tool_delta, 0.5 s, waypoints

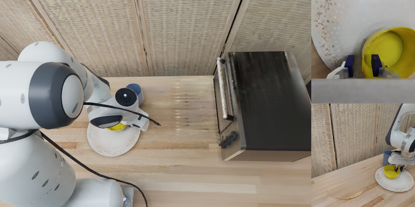R -192 878 339, -19 98 7, -91 -21 37, 29. Camera 919, -6 89 44, 100 6 0

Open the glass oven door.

R498495441501500500501
